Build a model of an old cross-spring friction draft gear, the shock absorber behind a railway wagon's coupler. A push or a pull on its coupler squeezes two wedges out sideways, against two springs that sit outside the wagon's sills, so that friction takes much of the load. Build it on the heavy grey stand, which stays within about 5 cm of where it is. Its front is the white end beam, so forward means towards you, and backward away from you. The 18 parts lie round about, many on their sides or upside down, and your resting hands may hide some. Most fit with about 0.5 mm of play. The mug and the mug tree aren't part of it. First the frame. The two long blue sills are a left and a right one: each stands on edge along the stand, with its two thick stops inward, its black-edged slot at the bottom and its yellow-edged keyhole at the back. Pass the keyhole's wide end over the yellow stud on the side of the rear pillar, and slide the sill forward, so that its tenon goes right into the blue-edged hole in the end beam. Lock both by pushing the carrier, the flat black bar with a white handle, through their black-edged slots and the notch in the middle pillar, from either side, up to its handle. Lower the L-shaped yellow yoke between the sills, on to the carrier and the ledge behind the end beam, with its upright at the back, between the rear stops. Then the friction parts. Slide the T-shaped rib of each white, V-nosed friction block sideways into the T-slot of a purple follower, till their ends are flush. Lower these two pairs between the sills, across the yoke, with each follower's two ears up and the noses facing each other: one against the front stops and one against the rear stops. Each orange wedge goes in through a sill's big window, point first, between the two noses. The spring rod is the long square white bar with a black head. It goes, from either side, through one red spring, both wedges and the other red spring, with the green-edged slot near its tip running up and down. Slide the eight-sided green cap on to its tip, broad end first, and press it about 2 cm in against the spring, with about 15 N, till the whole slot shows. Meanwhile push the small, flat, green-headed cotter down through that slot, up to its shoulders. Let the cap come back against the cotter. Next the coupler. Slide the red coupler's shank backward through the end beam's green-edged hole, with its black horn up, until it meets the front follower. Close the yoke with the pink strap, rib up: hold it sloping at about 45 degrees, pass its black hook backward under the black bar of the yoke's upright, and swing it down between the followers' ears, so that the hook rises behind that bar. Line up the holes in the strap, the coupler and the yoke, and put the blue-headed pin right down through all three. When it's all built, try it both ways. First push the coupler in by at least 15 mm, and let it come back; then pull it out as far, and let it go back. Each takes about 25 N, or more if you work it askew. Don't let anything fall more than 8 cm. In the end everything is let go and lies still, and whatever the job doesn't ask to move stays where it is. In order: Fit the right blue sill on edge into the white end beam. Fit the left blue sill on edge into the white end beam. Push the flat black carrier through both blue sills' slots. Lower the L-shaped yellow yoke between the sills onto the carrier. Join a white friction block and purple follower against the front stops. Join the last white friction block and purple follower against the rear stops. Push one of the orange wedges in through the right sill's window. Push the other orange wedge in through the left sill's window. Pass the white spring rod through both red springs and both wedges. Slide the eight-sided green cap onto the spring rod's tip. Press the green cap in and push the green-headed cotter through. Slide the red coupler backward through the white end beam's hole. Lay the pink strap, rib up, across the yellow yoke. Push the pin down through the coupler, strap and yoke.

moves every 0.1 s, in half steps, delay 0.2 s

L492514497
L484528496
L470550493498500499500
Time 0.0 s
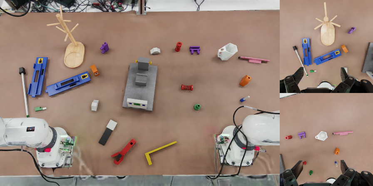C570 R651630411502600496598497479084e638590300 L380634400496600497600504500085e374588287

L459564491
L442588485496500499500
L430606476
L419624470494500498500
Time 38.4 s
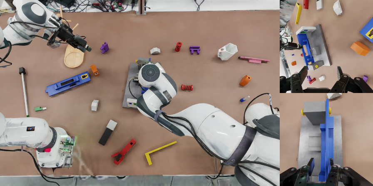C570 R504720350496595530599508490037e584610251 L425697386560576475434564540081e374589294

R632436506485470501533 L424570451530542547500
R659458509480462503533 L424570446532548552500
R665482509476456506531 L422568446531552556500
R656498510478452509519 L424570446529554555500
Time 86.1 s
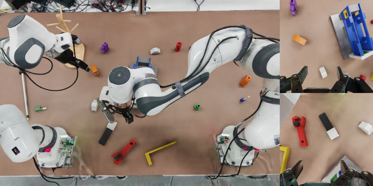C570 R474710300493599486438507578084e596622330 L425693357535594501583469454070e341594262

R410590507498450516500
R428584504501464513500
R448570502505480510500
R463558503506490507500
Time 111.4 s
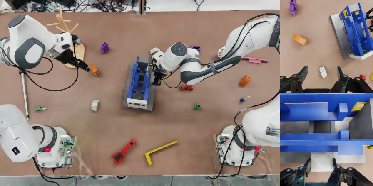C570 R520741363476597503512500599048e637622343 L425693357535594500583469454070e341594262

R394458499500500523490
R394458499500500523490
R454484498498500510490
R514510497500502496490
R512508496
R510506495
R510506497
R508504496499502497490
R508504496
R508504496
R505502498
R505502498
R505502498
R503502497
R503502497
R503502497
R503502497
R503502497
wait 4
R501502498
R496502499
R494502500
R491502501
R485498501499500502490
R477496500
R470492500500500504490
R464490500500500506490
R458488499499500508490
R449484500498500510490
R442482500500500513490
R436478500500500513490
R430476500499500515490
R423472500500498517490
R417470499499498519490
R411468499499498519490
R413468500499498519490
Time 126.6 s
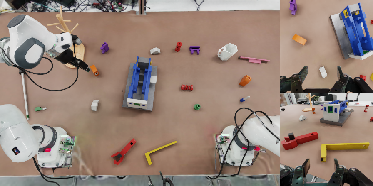C570 R517742228470549581594500535056e622630205 L425693357535594500583469454070e341594262

R478566549498496495500
R482558544497496497500
R487546536
R492538527497496497500
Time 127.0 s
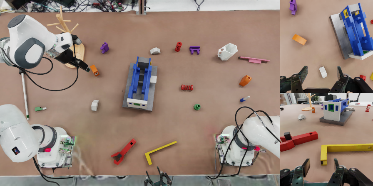C570 R514747235470549582594499535056e619633204 L425693357535594500583469454070e341594262

R496532522495498496500
R498530518495498496500
R498530518494498498500
R498530518494498498500
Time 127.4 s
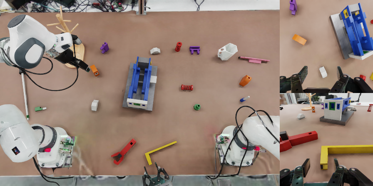C570 R512750239469548582593499536056e617636203 L425693357535594500583469454070e341594262

R499530519494498498500
R500530517494498498500
R501526513494498498494
R501524509494498498494
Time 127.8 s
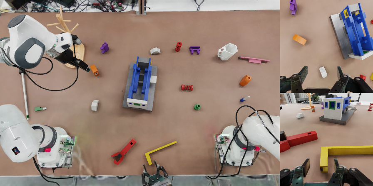C570 R511752241469548582593499535056e616637203 L425693357535594500583469454070e341594262

R502522505494498498489
R503522503494498498494
R503520503494498498490
R504520501494498498495
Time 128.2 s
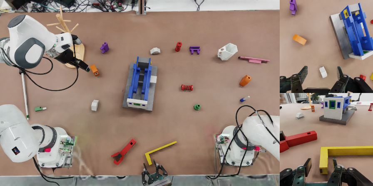C570 R510752242469548582593499535045e616637203 L425693357535594500583469454070e341594262

R506518502496498499489
R506510502496498499494
R504504500498500499460
R503500499498500499466
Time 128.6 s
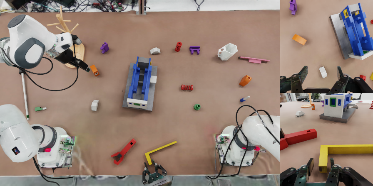C570 R511754242469550581593499536037e615637203 L425693357535594500583469454070e341594262

R501500498498500499468
R503500499498500499481
R503500497498500499481
R503500499498500499481
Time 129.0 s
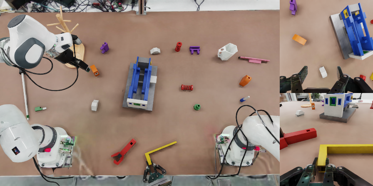C570 R511755243469550581593499537019e615637203 L425693357535594500583469454070e341594262

R503500499
R503500499
R503500499
R503500499
R503500499
R503500499
R501500498
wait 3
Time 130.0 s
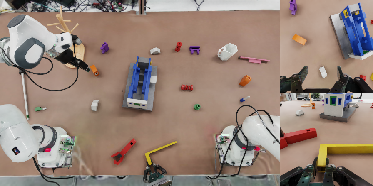C570 R511755242469551580593499537019e615636204 L425693357535594500583469454070e341594262

hold
R500482500
R500466500
R501436503
R502408507501502503490
R500370528496506511490
R505342544489510517490
R510324565480514527490
